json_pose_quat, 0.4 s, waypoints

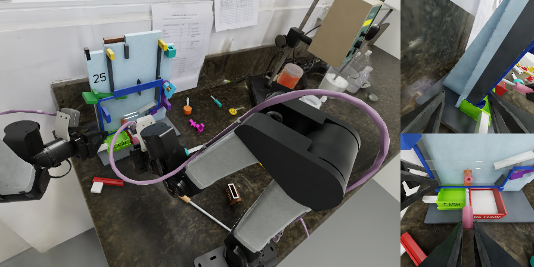R 347 -97 73, 83 16 -54, 19 -98 1, 14. L 439 5 61, 51 -84 -18, -77 -54 34, 60. Camera -34 6 597, 54 -41 -74, -41 -89 20
{"right": {"position": [0.347, -0.097, 0.073], "rotation": [0.044, -0.874, -0.087, -0.477], "gripper": 0.014}, "left": {"position": [0.439, 0.005, 0.061], "rotation": [0.408, 0.725, -0.254, 0.494], "gripper": 0.060}}

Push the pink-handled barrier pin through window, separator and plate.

{"right": {"position": [0.355, -0.098, 0.079], "rotation": [0.043, -0.864, -0.073, -0.497], "gripper": 0.000}, "left": {"rotation": [0.408, 0.725, -0.254, 0.493]}}
